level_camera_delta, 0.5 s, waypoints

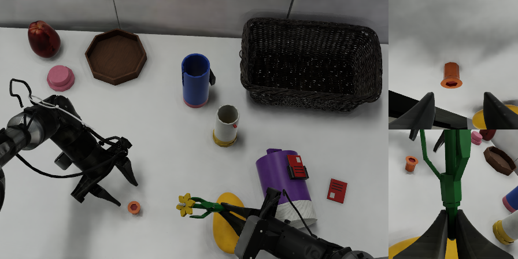R 59 839 219, -75 39 54, 36 -45 82, 9. L -140 889 271, 47 82 -33, 62 -4 79, 43. Camera 951, 0 91 41, 100 0 0

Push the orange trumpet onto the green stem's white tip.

R500500500500500500491 L518540477493504499499
